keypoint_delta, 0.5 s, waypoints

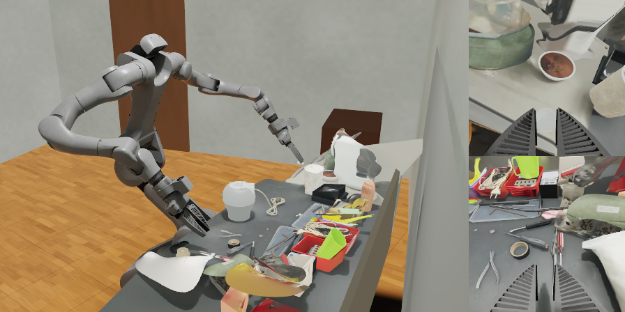R -109 809 1433, 66 74 -15, -34 11 -93, 25. L 335 800 2137, 57 79 -21, -13 -17 -98, 30. Camera 884, 0 34 94, 100 0 0

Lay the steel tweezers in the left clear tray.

R528527502477518469472508480 L538529502522496531521480522
